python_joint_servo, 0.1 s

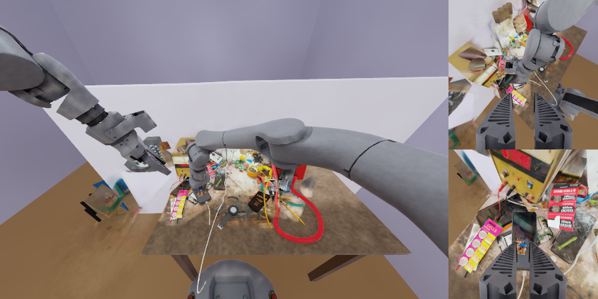R joints 33 11 -111 -51 141 -46 -42, 520 176 43, 21 13 -97, 53 -85 0, 33. L joints -129 88 162 -131 -62 74 -44, 414 261 331, 24 -33 -92, -81 -59 0, 59. Base. Camera 54 26 663, 82 0 -58, -1 -100 -2
right.servo_j([0.583, 0.198, -1.931, -0.883, 2.455, -0.797, -0.734])
right.gripper.move(0.033)
left.servo_j([-2.250, 1.542, 2.826, -2.279, -1.075, 1.285, -0.776])
left.gripper.move(0.059)
base.move(0.000, 0.000, 0.000)

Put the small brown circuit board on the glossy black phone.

right.servo_j([0.601, 0.188, -1.920, -0.908, 2.474, -0.802, -0.757])
right.gripper.move(0.035)
left.gripper.move(0.060)
